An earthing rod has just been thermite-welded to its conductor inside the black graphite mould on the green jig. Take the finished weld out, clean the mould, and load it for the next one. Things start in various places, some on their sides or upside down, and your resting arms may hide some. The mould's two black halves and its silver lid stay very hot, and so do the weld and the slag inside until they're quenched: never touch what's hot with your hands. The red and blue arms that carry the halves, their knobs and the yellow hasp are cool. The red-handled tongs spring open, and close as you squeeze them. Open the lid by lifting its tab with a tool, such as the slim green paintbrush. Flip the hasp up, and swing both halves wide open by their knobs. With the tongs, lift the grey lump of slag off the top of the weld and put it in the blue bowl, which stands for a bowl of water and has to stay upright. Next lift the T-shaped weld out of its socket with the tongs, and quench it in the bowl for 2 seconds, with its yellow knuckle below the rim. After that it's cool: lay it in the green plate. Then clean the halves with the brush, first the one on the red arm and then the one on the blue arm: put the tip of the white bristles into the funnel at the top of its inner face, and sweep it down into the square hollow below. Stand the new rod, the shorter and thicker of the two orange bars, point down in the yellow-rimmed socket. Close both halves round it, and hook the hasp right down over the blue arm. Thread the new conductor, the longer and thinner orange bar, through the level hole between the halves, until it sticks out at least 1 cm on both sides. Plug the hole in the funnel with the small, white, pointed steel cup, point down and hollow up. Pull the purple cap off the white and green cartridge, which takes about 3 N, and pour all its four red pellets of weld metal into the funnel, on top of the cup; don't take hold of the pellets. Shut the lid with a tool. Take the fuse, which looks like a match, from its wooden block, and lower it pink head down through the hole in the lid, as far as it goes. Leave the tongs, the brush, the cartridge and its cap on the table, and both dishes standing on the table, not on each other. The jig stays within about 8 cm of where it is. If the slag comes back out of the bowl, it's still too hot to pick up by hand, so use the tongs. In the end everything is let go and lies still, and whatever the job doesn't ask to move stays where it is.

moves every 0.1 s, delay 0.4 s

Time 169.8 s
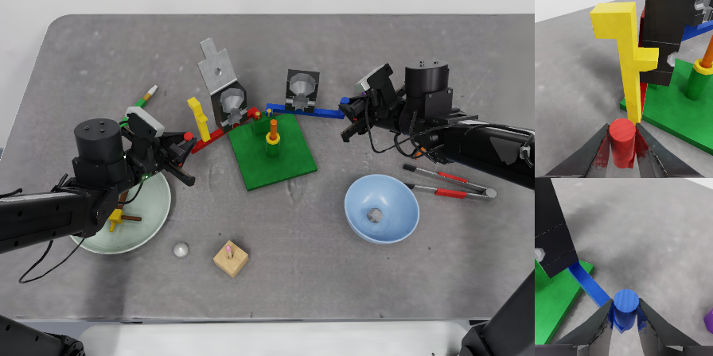C563 R538654372445557560574501567017 L465654353556543571579501438017

R473501460499482501490 L539501474499504499490
R466500459499481502490 L543501476499505499490
R460500458498479503490 L545501478499505499490
R454500460498478504490 L542501485499503499490
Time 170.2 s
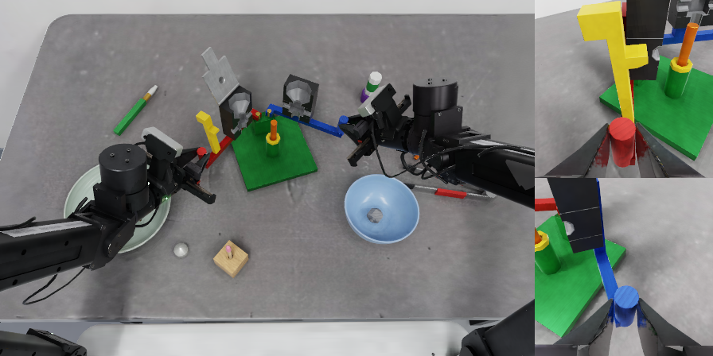C563 R536654361439558554566499575017 L472654345549543576584502445017

R450500460498476505490 L538501489499502500490
R458499468499480505490 L525501493
R500500500500500500490 L500500500500500500490
R500500500500500500490 L500500500500500500490
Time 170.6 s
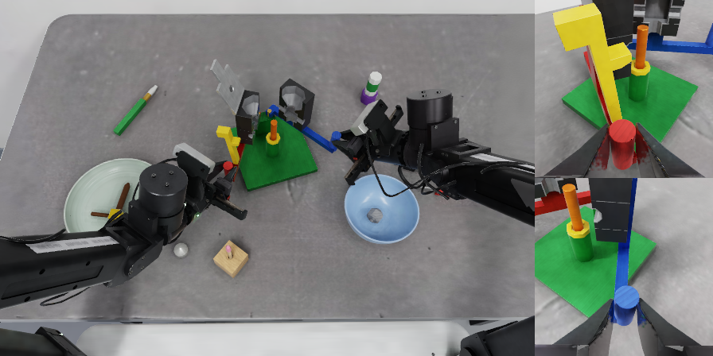C563 R531654352436560548559497581017 L485654338549543576584501446017

R503501503
R503500502
R503501502
R503501502
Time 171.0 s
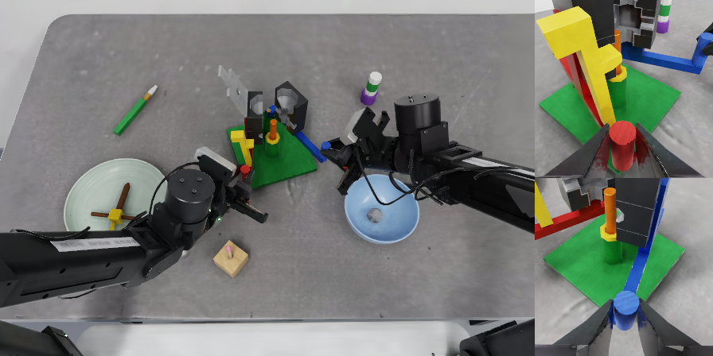C563 R527654348432560543553499585017 L491654337548543577585500447017

R497501498501499499506 L507500499500500500506
R492501494501496499500 L513500498
R488501490501494500500 L517500498
R483501487501492500500 L517500499500500500500
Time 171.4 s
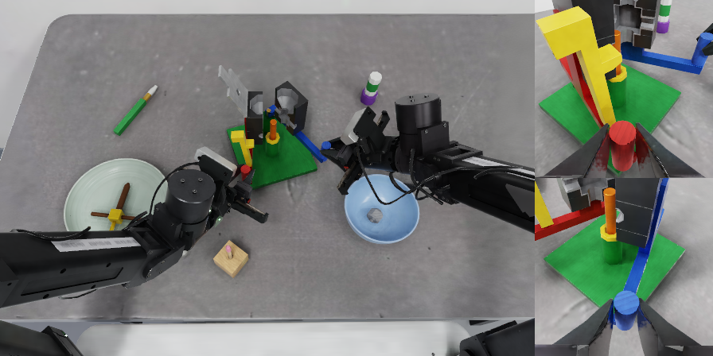C563 R527654348432560543553499585017 L491654337547543577585500447017

R479501485500490501500 L517500499
R480501486500490501500 L516501500
R485500489500493501500 L512500500
R487500491500494500500 L509500500500500500500
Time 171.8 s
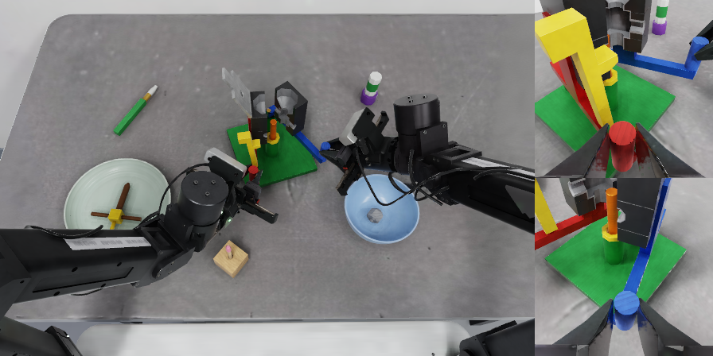C563 R526654347432560542552499586017 L495654337546543578586501448017

R487501492500494501500 L509501500
R487501492500493501500 L510500500
R490500494501495501500 L507500499
R490500494501495500500 L506501499
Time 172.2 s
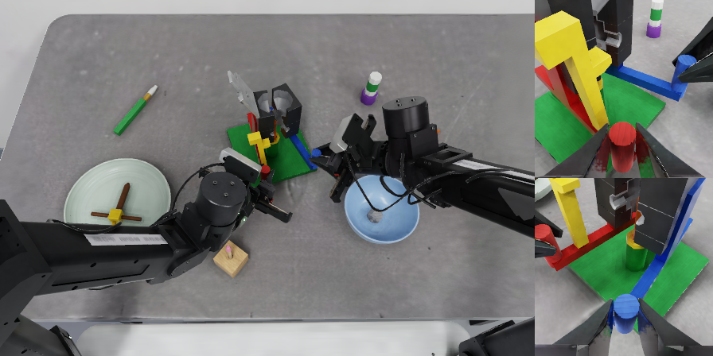C563 R521654344429560537546499589017 L500654338546542578586501449017

R489500494501495500500 L508501500
R488500494501494500500 L510500500
R492500495501496500500 L507500499
R495500496501497500500 L506500499
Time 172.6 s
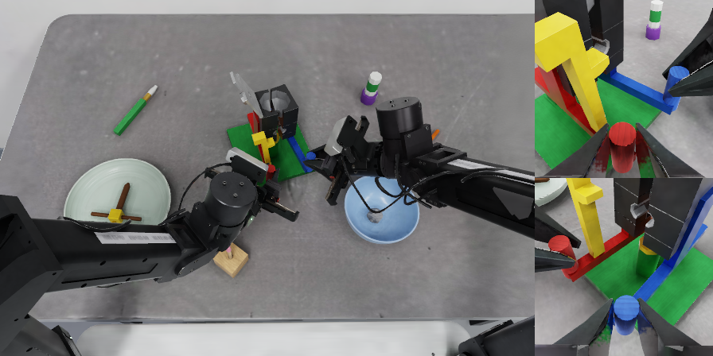C563 R518654342427559534542500591017 L502654338545542579587501450017

R496500497 L506500499
R496500497 L506500499
R496500497501497500514 L506500499499503500514
R496500497501497500514 L506500499499503500514
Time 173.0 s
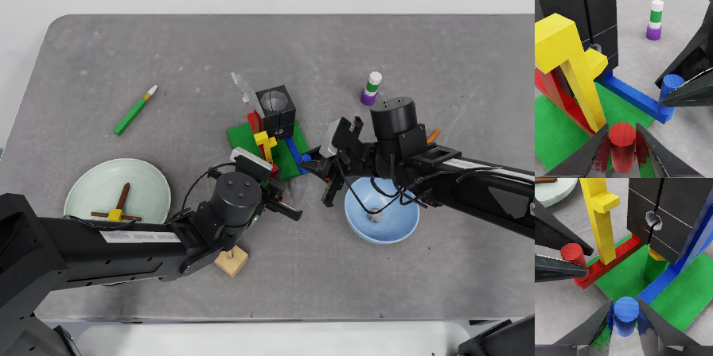C563 R516654342426559532539500592017 L503654338544542579587501451017

R497500497500498501509 L504500498499502500509
R498500498
R498500498
hold
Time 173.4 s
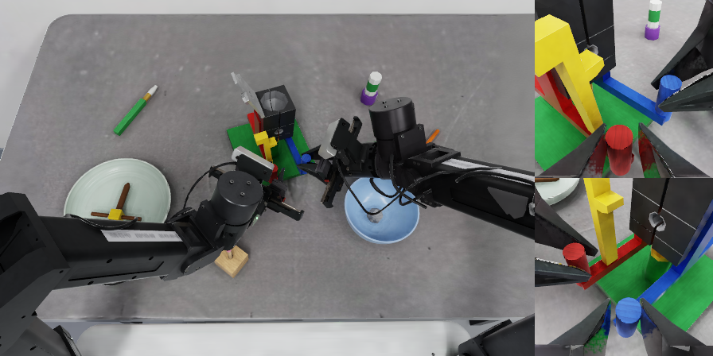C563 R515654341426559531538499592025 L505654338545543578587501450025

hold
hold
hold
hold
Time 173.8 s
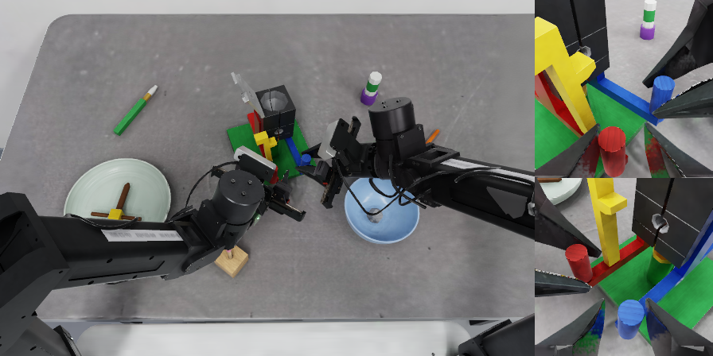C563 R515654341425559531537499593030 L505654338546543578586501449030

hold
R499500499 L501500500
R498500498 L503500500
R497500497 L502500500
R497500497 L502500500
R498500497 L502500500
R499500498 L502500500
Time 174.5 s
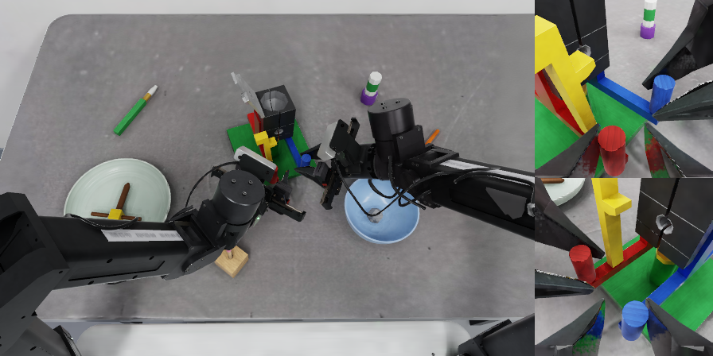C563 R515654340425559530537499593030 L505654338545543578586501449030

L502500500
L502500500
L502499500
hold
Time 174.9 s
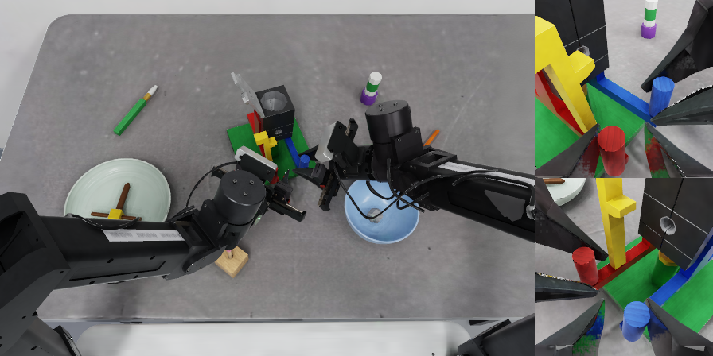C563 R514654340425559531537499593030 L505654338545544578586501450030

hold
hold
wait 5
R503498501 L497498498
R507496503 L492496497
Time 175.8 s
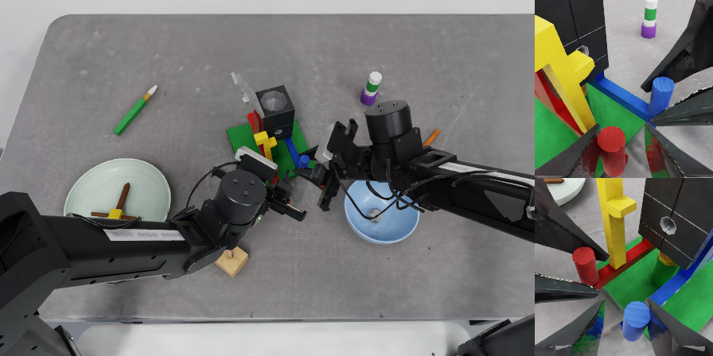C563 R514654340425559531537499593031 L505655338545544578586501450030

R514490499 L487492490
R520485497 L484491483
R512481495499505497470 L474488487500497502500
R504481495497509494470 L465487493498495504500
R492484498496513494483 L459488506498493505500
R486487502496515494500 L458492513497493506500
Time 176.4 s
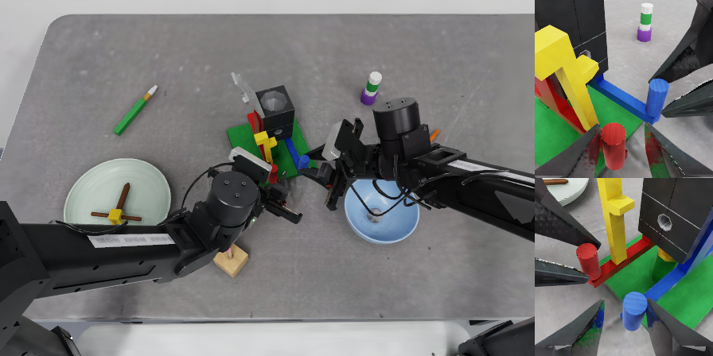C563 R517652339424559529536501593031 L504651335548542577585500448030

R484490503497515495500 L460496515497493506500
R483488504496514495500 L460494513497494506500
R481487503495512495500 L460491511497494505500
R480489502494510495500 L461490510497494505500
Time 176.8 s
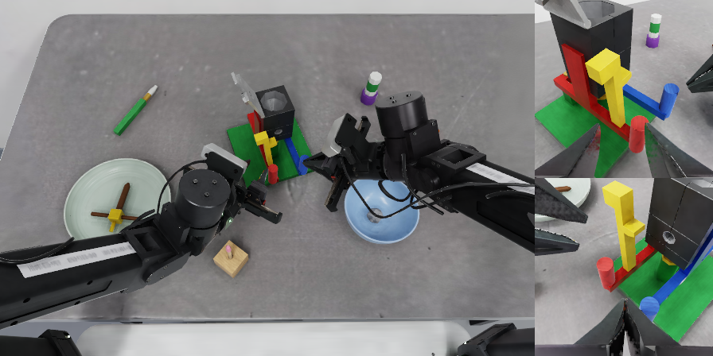C563 R515645334429563531543504590000 L494644334545543578587499450030

R481492505498509495500 L460491506497494505500
R481494509502509497500 L458491503497494505500
R481493512505508498500 L459491502497494505500
R483493516508509500500 L460492499497494504500
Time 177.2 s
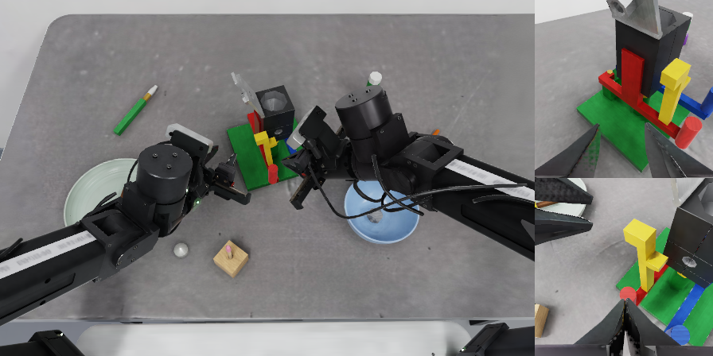C563 R506640332436569534553508584000 L481640338540547579589500455030

R484492520511510503500 L459491496497494504500
R485492521511510504500 L460491495497494504500
R487498520508508503500 L461491491496494503500
R490504520506505501500 L462492487496494503500
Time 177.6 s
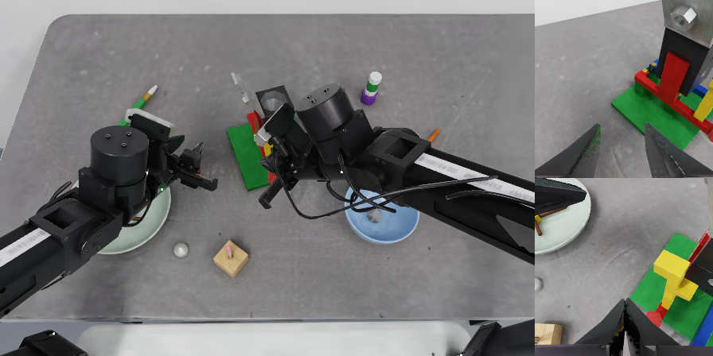C563 R497639332441572536558507581000 L467635339534550579592500460030

R492505520504504501500 L464494486496494503500
R495500516504504501500 L475498491497495503500
R499496513504504501500 L480499491498496503500
R501495511504504501500 L480498489498496502500
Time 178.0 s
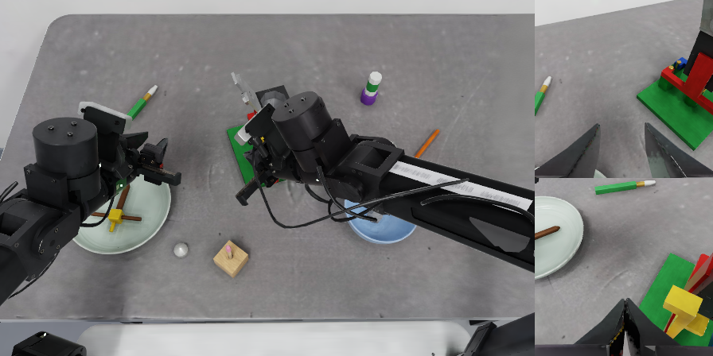C563 R491639335441567545563503578000 L454629337529552580594500466030

R501495511504503500500 L480497489499496502500
R502496510504503500500 L483498491498496502500
R502496510503503500500 L486499493498496502500
R502496510503503500500 L487499494499497502500
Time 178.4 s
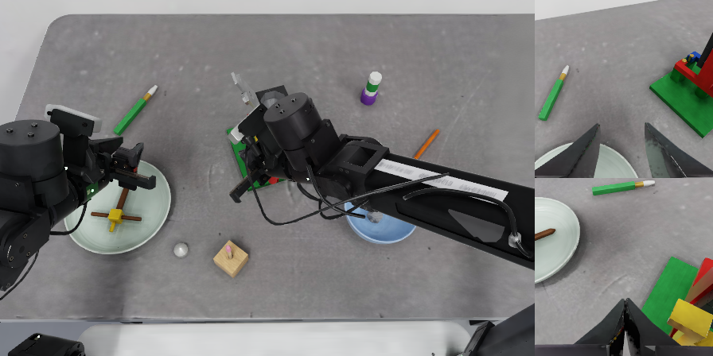C563 R489641337441566546564503577000 L447627333526555580595499469030

R502497510503503500500 L487500494499497502500
R502497509503503500500 L488500494499497503500
R502497509503503500500 L488499494499497503500
R503497509503503500500 L488499495499497502500
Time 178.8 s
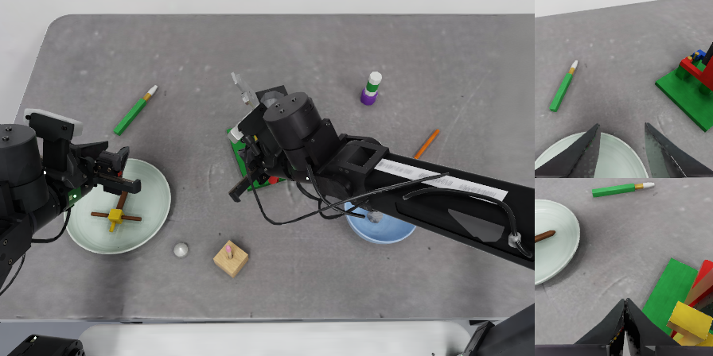C563 R489641337441566546564503577000 L443625330525555579596498471030

R502497509503503500500 L491500496500497502500
R502497509503503500500 L493502497500497502500
R502497510503503500500 L494502498499497502500
R502497509503503500500 L494504499499497502500
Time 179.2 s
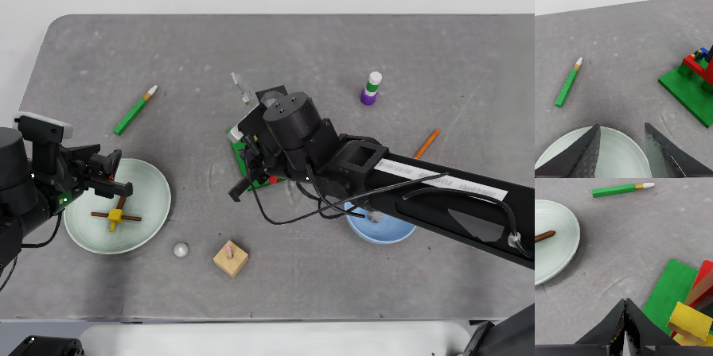C563 R489641337441566546564503577000 L440624329524556579596498472030

R503497509503503500500 L493504499499497502500
R502497510503503500500 L493503499499497502500
R502497509503503500500 L493503499499497502500
R503497509504503500500 L494503499499497502500
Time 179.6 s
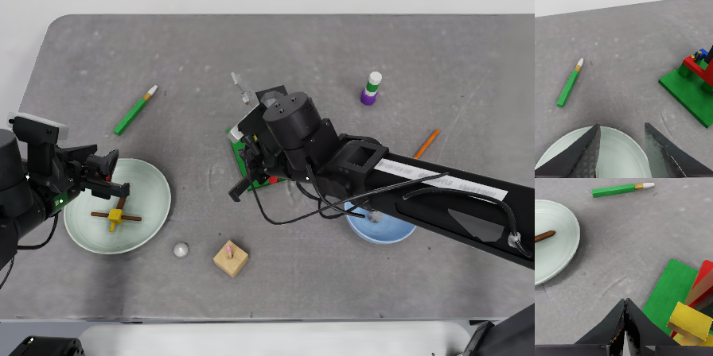C563 R489641337441566546564503577000 L440624328524556580596498472030

R502496510504503500500 L494503499499497502500
R502496510503503500500 L493503499499497502500
R502496510503503500500 L493502499500497502500
R502496509503503500500 L493502499500497502500
R503497509503503499500 L493502499500497502500
R503497509503503499500 L493503499499497502500
R503497509503503500500 L493503499499497502500
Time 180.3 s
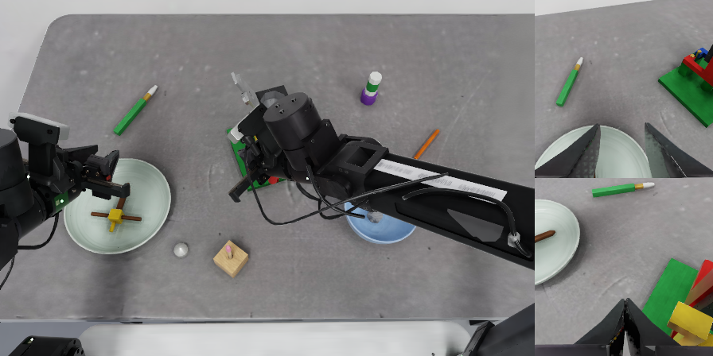C563 R489641337441566546564503577000 L440624328524556579596498472030

R502496509503503500500 L495503499499498502500
R502496510503503500500 L495503499499498502500
R511491514504504500500 L495503499499498502500
R520486519505504500500 L495503499499498502500
R527486519505504500500 L495502499500498502500
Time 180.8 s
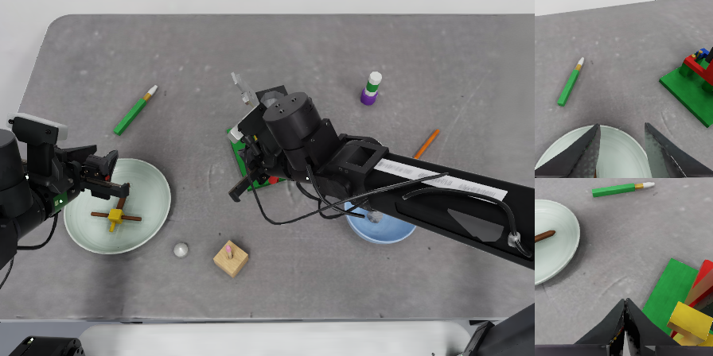C563 R489641337441566546564503577000 L440624328524556580596498473030

R529490517503502499500 L495502499500498502500
R530495516503502499500 L496502500
R531497516503503499500 L497502500
R530500517503503499500 L497502500
R529503517503502499500 L497502500
